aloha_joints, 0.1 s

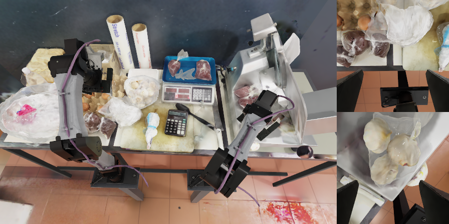R joints -36 65 58 -51 12 15, 191 -404 163, 28 -47 -84, -82 -57 5, 86. L joints 10 85 110 -87 6 11, 276 270 313, 49 -1 -87, -3 -100 0, 87. Camera -188 -46 892, 54 3 -84, 3 -100 -2
[0.179, 1.481, 1.925, -1.515, 0.104, 0.187, 1.00, -0.631, 1.136, 1.006, -0.894, 0.216, 0.257, 0.99]

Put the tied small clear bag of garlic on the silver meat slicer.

[0.179, 1.481, 1.925, -1.515, 0.104, 0.187, 1.00, -0.502, 1.003, 1.050, -0.960, 0.316, 0.374, 1.00]
